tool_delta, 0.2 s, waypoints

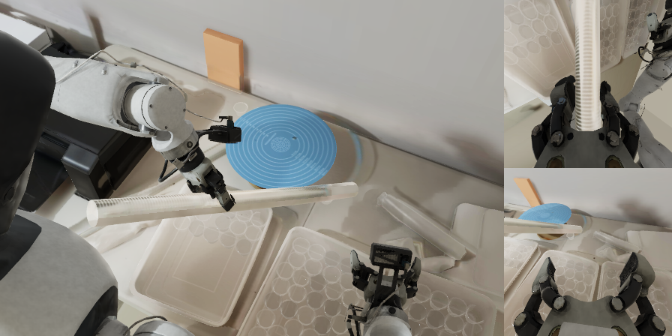R 270 890 432, 18 24 95, 98 0 -18, 120. L -64 810 511, 45 86 -24, 67 -50 -54, 40. Camera 1108, 0 81 59, 100 0 0

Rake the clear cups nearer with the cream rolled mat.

R500500500500500500500 L501505493500501500460
